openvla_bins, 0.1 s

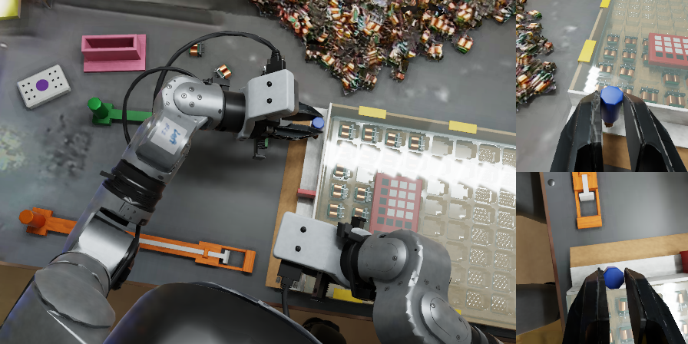R 52 97 646, -50 7 86, 27 -93 23, 15. L 72 -61 691, 92 9 39, 1 97 -24, 15. Camera 724, 0 -23 -97

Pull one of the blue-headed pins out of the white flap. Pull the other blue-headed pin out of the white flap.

128 127 123 128 128 128 14 125 128 125 129 125 129 0
